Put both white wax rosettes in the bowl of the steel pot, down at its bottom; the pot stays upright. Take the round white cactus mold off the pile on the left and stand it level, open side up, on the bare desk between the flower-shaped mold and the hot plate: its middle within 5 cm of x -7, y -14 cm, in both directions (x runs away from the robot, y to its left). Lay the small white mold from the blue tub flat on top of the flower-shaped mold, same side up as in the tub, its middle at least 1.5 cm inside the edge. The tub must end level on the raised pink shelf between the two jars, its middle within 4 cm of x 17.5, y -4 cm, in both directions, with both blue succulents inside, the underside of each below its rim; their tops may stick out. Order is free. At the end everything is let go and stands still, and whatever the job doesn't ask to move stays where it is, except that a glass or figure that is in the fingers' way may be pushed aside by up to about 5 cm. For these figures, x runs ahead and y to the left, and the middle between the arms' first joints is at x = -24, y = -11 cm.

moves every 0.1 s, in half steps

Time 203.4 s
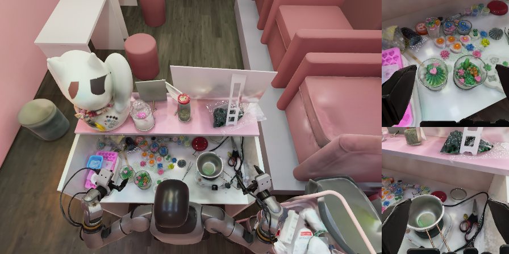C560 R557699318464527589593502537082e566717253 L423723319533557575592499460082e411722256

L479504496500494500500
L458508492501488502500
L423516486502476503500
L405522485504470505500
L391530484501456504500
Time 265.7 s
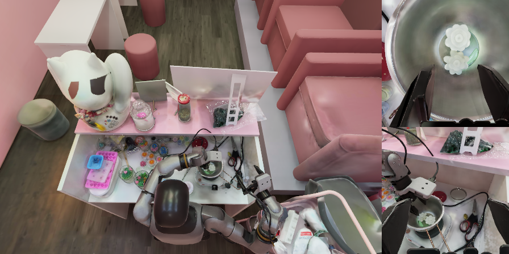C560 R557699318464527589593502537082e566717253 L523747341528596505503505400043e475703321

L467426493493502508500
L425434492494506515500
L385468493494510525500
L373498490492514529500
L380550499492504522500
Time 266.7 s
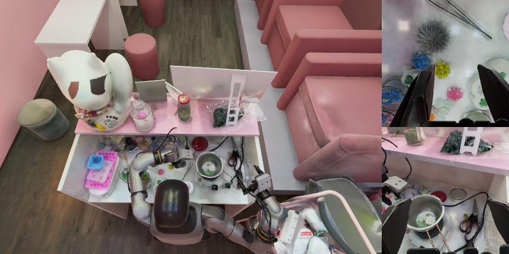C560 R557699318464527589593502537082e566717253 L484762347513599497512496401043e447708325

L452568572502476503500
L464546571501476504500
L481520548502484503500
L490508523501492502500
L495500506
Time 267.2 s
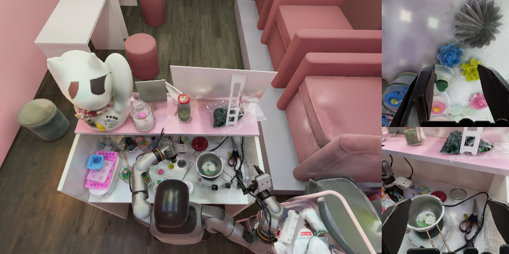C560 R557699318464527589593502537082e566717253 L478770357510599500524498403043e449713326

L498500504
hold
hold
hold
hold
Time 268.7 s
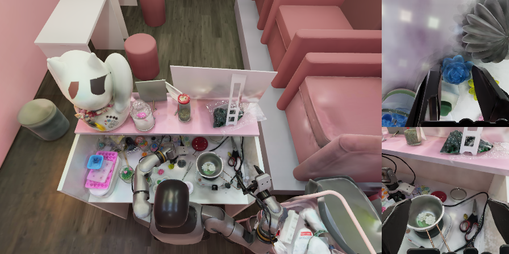C560 R557699318464527589593502537082e566717253 L479779358510599501524498403029e451719326

L498500501501500502471
L500500500500500500472
L500500500500500500472
L503488500
L506478501
L506454501
L506440498499500498490
L505456496
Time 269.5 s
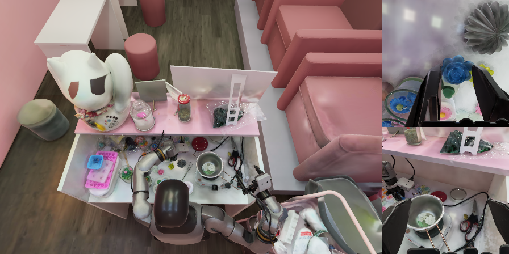C560 R557699318464527589593502537082e566717253 L479771359509600503524500403029e451715326

L504482495
L504496495
L503496498
L503496498
L503496498
L503496498
L502496499
L502496499
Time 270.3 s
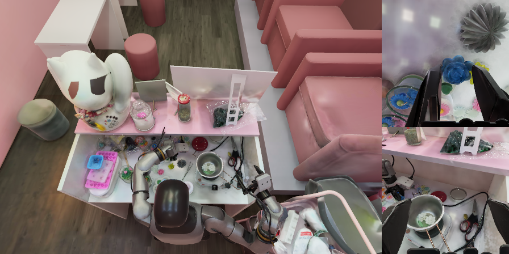C560 R557699318464527589593502537082e566717253 L479770359510600502524499403029e450713326

hold
hold
L480486490500498503490
L457478480502496506490
L423462463505494514490
L405450450508494517490
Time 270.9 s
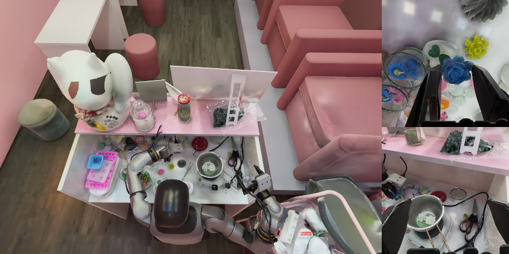C560 R557699318464527589593502537082e566717253 L468765355504600504529502404029e441709323

L391442445509494518490
L391444445506496518490
L389446452507488512490
L384452456506478508490
L381456461506468505490
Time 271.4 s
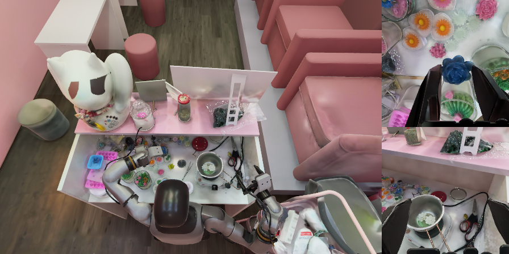C560 R557699318464527589593502537082e566717253 L442751345494599511541512410029e422699309

L379454468508466501490
L373454477508464501490
L372458478508464501490
L365464483510460503490
L359466485510456503490
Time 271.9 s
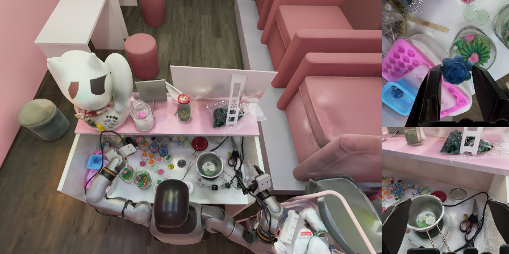C560 R557699318464527589593502537082e566717253 L414740339492598518568518429029e412697292

L358476494515448503490
L355484499521442504490
L365500506524438502490
L375510511528438501490
L407514514526448498490
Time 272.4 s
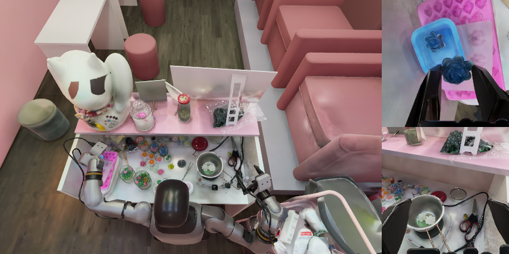C560 R557699318464527589593502537082e566717253 L385739339480594528591528469029e411699289

L430512514522460498490
L463506511512478499490
L484502505504490499490
L497502502
hold
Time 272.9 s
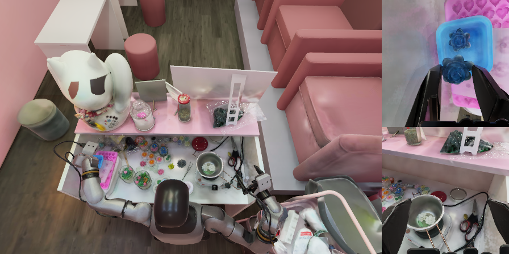C560 R557699318464527589593502537082e566717253 L378739340477592532594529484029e411699291

hold
hold
hold
hold
hold
hold
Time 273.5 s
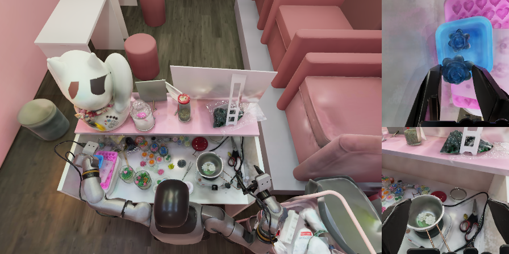C560 R557699318464527589593502537082e566717253 L378740341477592531594529484029e412700291

L501516502
L504534502
L505542504
L505538504
L502522503503502500514
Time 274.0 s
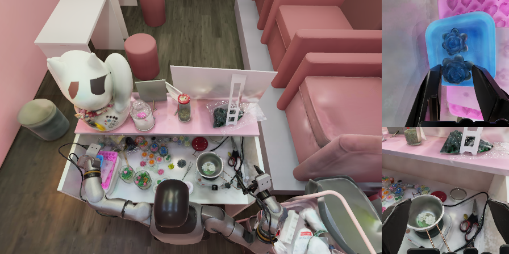C560 R557699318464527589593502537082e566717253 L379747341476592530594530483030e411701291

L502508503503502500511
L501500502503502500508
hold
hold
hold
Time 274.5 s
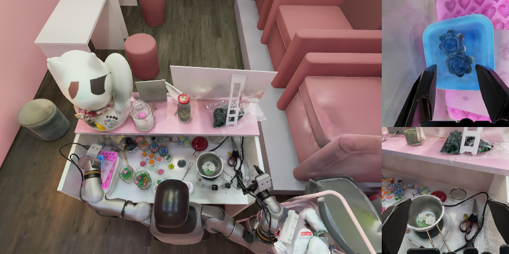C560 R557699318464527589593502537082e566717253 L379748341476592532594530483039e411701291

hold
hold
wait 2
L506476501503500498500
L511454504509500495500
L516462511528500491490
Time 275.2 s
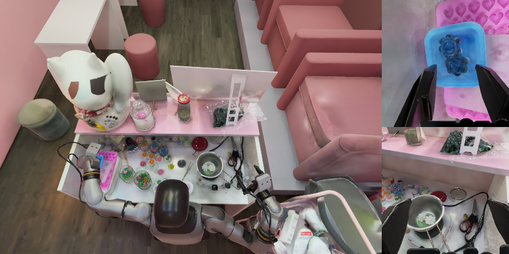C560 R557699318464527589593502537082e566717253 L380743342479591536595528484037e411701288

L519484515546500484490
L535500526557504476484
L546502540563508474489
L542502538554508478494
L534504527542504482500
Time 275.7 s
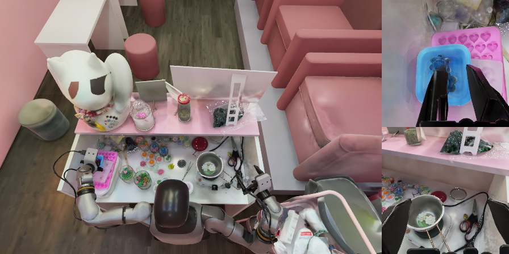C560 R557699318464527589593502537082e566717253 L385743345491572569598519493019e409702276

L521502517523502490500
L512502509511502494500
L502502503
hold
hold
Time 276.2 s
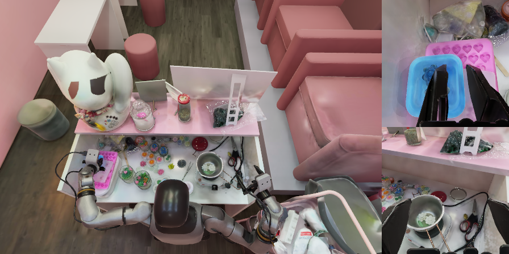C560 R557699318464527589593502537082e566717253 L387744347494567574598516494019e409703275

hold
L503520500499498498500
L506536501499496498500
L504538502
L502532503
L498526501
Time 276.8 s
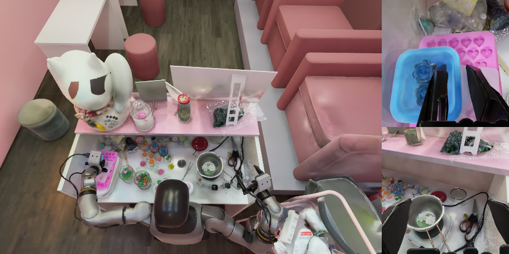C560 R557699318464527589593502537082e566717253 L387750347493568573599516495019e409703276

L494524499
L496514501
L497506500
L497500500500498500481
L499500498500498500481
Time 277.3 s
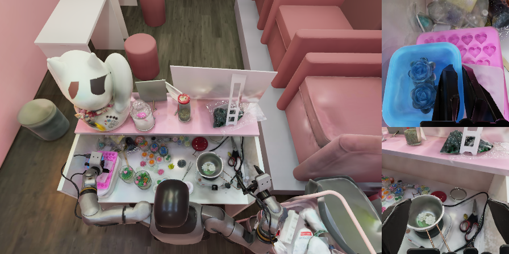C560 R557699318464527589593502537082e566717253 L387752347493567574599516495005e409703277

L499500498500498500494
hold
hold
hold
L502488499
L504474499
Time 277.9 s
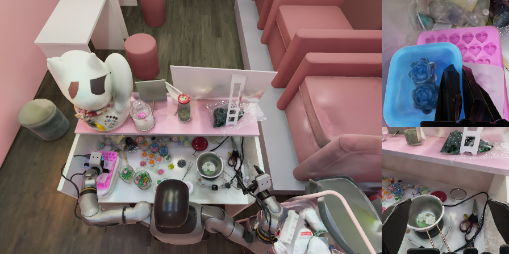C560 R557699318464527589593502537082e566717253 L387752347493568573599515496004e409703277

L506464501
L505460504
L504472502
L502484503
L501494504
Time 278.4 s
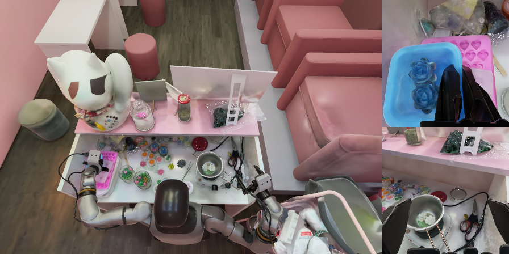C560 R557699318464527589593502537082e566717253 L388747347493568573599514496004e409703275

L500494503
L500494503
L501494504
L500496503
L500496503
L501494504
L500494503
L498496504
L498494504
L498494504
L501496504
L500496503
L522484516502504503497
L545474528502506503497
L581458546501510502497
L608446558501512502497
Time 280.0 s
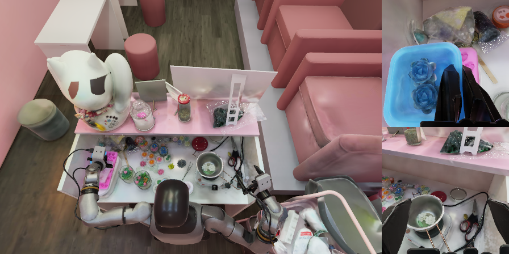C560 R557699318464527589593502537082e566717253 L396742352494567574599516494004e409702276

L628434550502512499497
L631428532500512500497
L631422502500530500497
L629420481500550500497
L619416458501562502497
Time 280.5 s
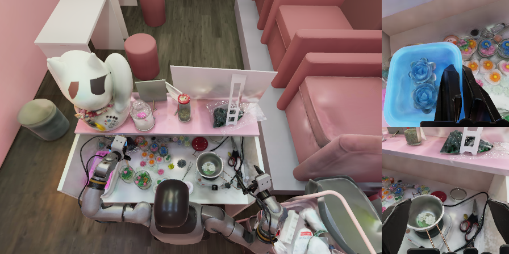C560 R557699318464527589593502537082e566717253 L425726355513567573595514471004e410699282

L614414444502564503497
L609414438502562506497
L609418435501562504497
L610424450501562504497
L609428464502562503497
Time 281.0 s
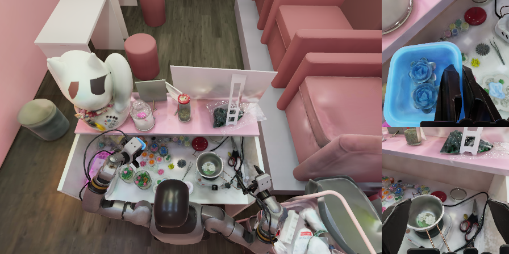C560 R557699318464527589593502537082e566717253 L451708342547567558568514428004e413695287

L615438502501552502497
L617446530503540500497e556460595
L616460567503534498497e571470602
L603466590506530495497
L569478624510492497497
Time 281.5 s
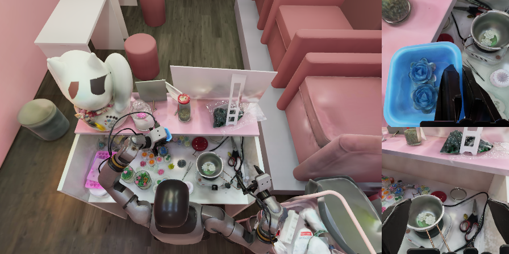C560 R557699318464527589593502537082e566717253 L478700352563567539541514410004e427687307

L541500648506458501497
L514514629503450500497
L497520604503456500497
L485522565506472501497
L491520537507488502497
